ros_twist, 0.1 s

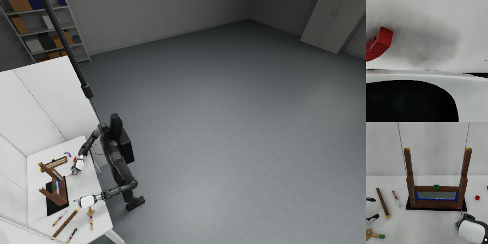R 436 -122 33, 71 1 -70, 0 100 1, 14, tips -57 135 171, -52 172 165, -41 122 106, -58 127 97, -85 124 93. L 403 265 170, 66 -61 -44, 69 25 68, 52, tips -5 116 188, -5 188 182, 5 124 115, 24 130 113, 45 130 116. Camera -29 1224 1692, -37 -59 -72, -84 53 0

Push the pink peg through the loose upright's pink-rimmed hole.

right_twist: {linear: {x: 0.010, y: 0.010, z: -0.020}, angular: {x: 0.00, y: 0.03, z: -0.12}}
right_gripper: {position: 0.000}
right_thumb: {thumb_x: 0.000, thumb_y: 0.000, thumb_z: 0.000}
right_index: {index_x: 0.000, index_y: 0.000, index_z: 0.000}
right_middle: {middle_x: 0.000, middle_y: 0.000, middle_z: 0.000}
right_ring: {ring_x: 0.000, ring_y: 0.000, ring_z: 0.000}
right_little: {little_x: 0.000, little_y: 0.000, little_z: 0.000}
left_twist: {linear: {x: 0.000, y: 0.000, z: 0.000}, angular: {x: 0.00, y: 0.00, z: 0.00}}
left_gripper: {position: 0.050}
left_thumb: {thumb_x: 0.000, thumb_y: 0.000, thumb_z: 0.000}
left_index: {index_x: 0.000, index_y: 0.000, index_z: 0.000}
left_middle: {middle_x: 0.000, middle_y: 0.000, middle_z: 0.000}
left_ring: {ring_x: 0.000, ring_y: 0.000, ring_z: 0.000}
left_little: {little_x: 0.000, little_y: 0.000, little_z: 0.000}
